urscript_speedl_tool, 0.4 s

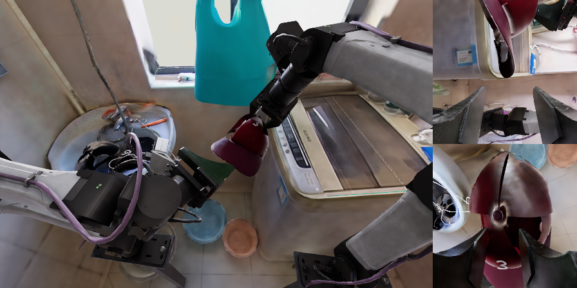R 108 337 404, -20 89 41, 74 41 -53, 39. L 0 345 230, 58 22 79, 40 -91 -4, 60. Camera 1034, -3 73 69, 100 3 0

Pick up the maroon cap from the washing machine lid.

speedl(in_tool([0.000, 0.000, -0.001, 0.00, 0.00, 0.00]), a=5) # right
rq_move(255) # right
speedl(in_tool([0.000, -0.001, 0.001, 0.00, 0.01, 0.00]), a=5) # left
rq_move(79) # left
